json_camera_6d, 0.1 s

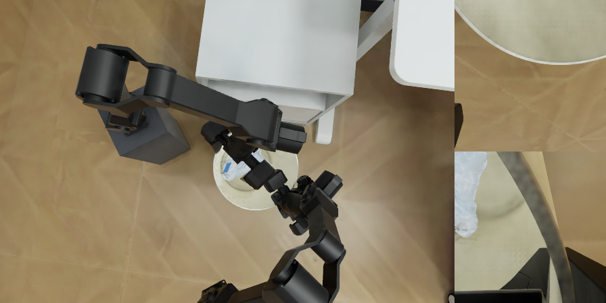R 147 143 870, -26 3 96, 53 84 12, 5. L 7 30 716, -22 42 88, 69 71 -17, 86. Camera 749, -1 -10 -100
{"right": {"position": [0.147, 0.143, 0.870], "rotation": [0.807, -0.541, 0.238, 0.529, 0.840, 0.116], "gripper": 0.005}, "left": {"position": [0.007, 0.030, 0.716], "rotation": [0.693, -0.570, 0.441, 0.688, 0.706, -0.168], "gripper": 0.086}}

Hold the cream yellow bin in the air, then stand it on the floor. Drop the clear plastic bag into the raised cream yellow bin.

{"right": {"position": [0.144, 0.153, 0.924], "rotation": [0.808, -0.540, 0.235, 0.529, 0.841, 0.115], "gripper": 0.000}, "left": {"position": [0.007, 0.030, 0.716], "rotation": [0.694, -0.569, 0.441, 0.687, 0.707, -0.169], "gripper": 0.086}}
